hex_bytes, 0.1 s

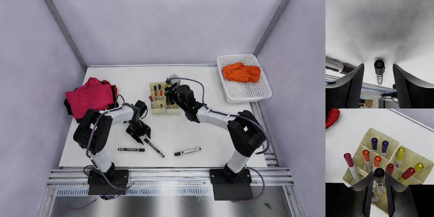R 10 794 564, -54 30 79, 82 -5 58, 18. L -115 954 359, 12 98 -12, 68 1 73, 48. Camera 970, -1 86 51, 100 2 0

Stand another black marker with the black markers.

800800800800800800D598008008008008008006DA
